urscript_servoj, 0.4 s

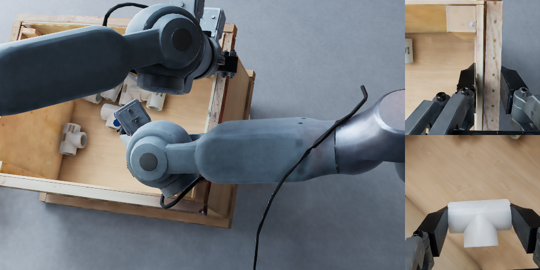R joints -4 88 -74 82 124 -29 63, 356 152 157, 18 9 -98, 56 -83 2, 60. L joints 152 53 -96 -102 -150 20 -44, 470 25 321, 20 -29 -94, -15 -95 26, 20. Camera 131 63 1330, 22 0 -98, 0 -100 0
servoj([-0.0723, 1.5419, -1.2883, 1.4241, 2.1658, -0.4981, 1.1034]) # right
rq_move(104) # right
servoj([2.6467, 0.9325, -1.6810, -1.7816, -2.6206, 0.3457, -0.7616]) # left
rq_move(204) # left

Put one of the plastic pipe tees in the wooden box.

servoj([-0.1192, 1.5699, -1.2667, 1.3187, 2.2442, -0.4906, 1.1189]) # right
rq_move(207) # right
rq_move(255) # left
